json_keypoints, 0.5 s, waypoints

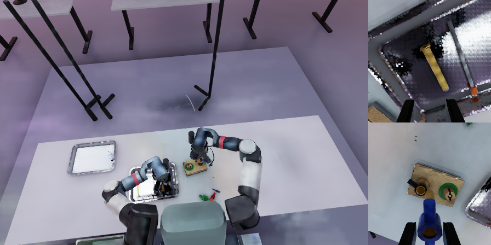R 390 -91 221, -1 -1 -100, -51 86 0, 29. L 293 165 108, 0 1 -100, 37 93 1, 32. Camera -94 23 1422, 53 -3 -85, -9 -100 -2
{"right": {"points": [391.0, -89.7, 341.3, 402.6, -111.8, 221.4, 377.8, -69.7, 221.2]}, "left": {"points": [293.1, 164.0, 227.5, 303.3, 189.1, 107.7, 283.7, 140.5, 107.3]}}

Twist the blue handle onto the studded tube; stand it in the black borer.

{"right": {"points": [390.9, -89.7, 341.3, 395.2, -99.3, 221.3, 385.0, -82.1, 221.3]}, "left": {"points": [295.1, 179.3, 186.4, 292.1, 205.1, 66.4, 296.9, 153.3, 66.4]}}
